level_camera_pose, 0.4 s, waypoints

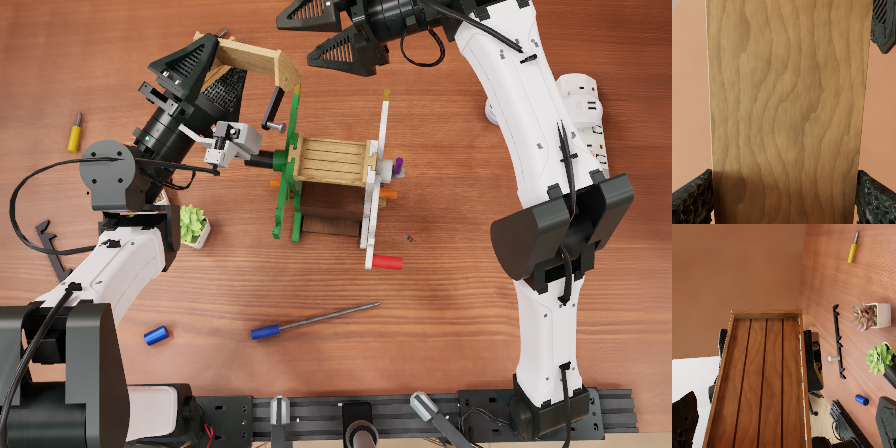R -45 559 396, -94 34 -9, 33 94 9, 83. L -140 574 383, 58 -24 78, 30 95 8, 62. Camera 880, -1 95 30, 100 1 0
R489640349406534491533594509083 L465644346558476578530595508062

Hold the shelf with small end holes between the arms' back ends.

R486637346406532489531595509083 L466644347560476576529596508021
